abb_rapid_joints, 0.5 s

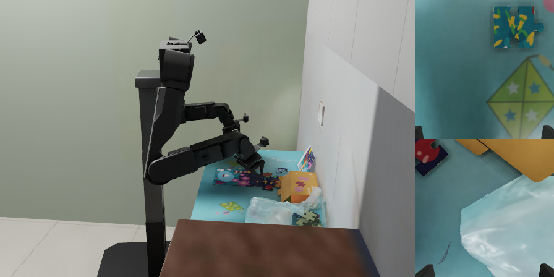R joints 11 19 5 -117 -21 11 74, 417 -200 141, 45 21 -87, 42 -91 -1, 62. L joints -15 -21 0 113 21 -9 -71, 402 252 108, 41 -13 -90, -30 -95 0, 70. Torso joints 20. Base. Camera 133 -1635 811, 6 94 -34, 100 -7 0
T_ROB_R: MoveAbsJ [11.4,18.7,4.9,-117.3,-20.9,11.2,73.9], vmax, fine, tool0;
T_ROB_R: g_MoveTo 62.1;
T_ROB_L: MoveAbsJ [-15.1,-20.7,-0.2,113.3,20.9,-9.2,-71.4], vmax, fine, tool0;
T_ROB_L: g_MoveTo 69.5;
Set_torso [20.0];
Set_base [0.0,0.0,0.0];

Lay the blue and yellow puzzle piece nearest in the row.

T_ROB_R: g_MoveTo 61.8;
T_ROB_L: g_MoveTo 69.0;
Set_base [23.5,-8.7,0.3];
